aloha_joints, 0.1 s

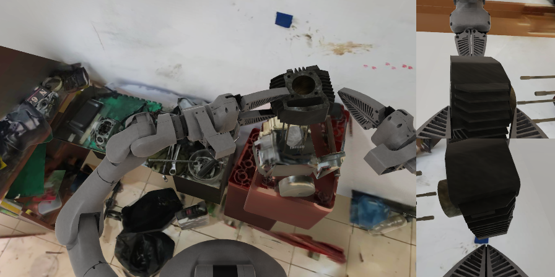R joints -80 -79 68 -114 19 12 44, 530 -267 640, 82 57 -7, 8 1 100, 0. L joints -11 44 30 -116 -4 -9 -48, 511 -108 623, 32 -94 -7, -2 7 -100, 75. Camera 57 55 1296, 47 1 -88, 1 -100 -1
[-0.185, 0.769, 0.518, -2.029, -0.071, -0.160, -0.830, 0.63, -1.394, -1.370, 1.189, -1.996, 0.329, 0.203, 0.768, 0.00]

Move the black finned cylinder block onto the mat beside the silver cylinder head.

[-0.154, 0.766, 0.496, -2.041, -0.059, -0.167, -0.778, 0.29, -1.348, -1.369, 1.171, -1.987, 0.337, 0.200, 0.786, 0.00]
